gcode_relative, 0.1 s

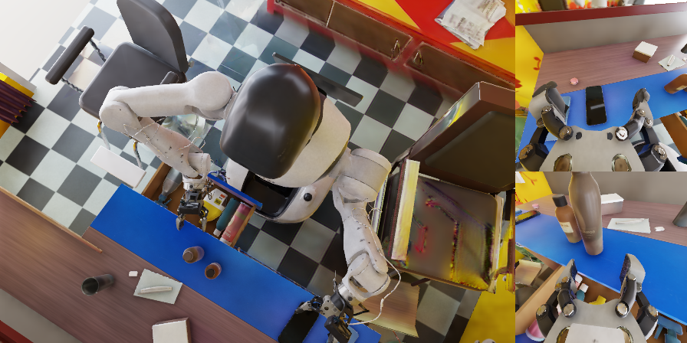R 390 -149 936, 88 44 -18, 44 -90 -3, 82. L 452 348 1082, 93 -25 -26, -25 -97 1, 120. Camera 284 68 2112, -17 -10 -98, -49 87 0

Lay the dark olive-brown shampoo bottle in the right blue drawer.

T1 G91 G1 X1.6 Y3.1 Z0.0 A0.2 B-1.0 C0.3 S82.6
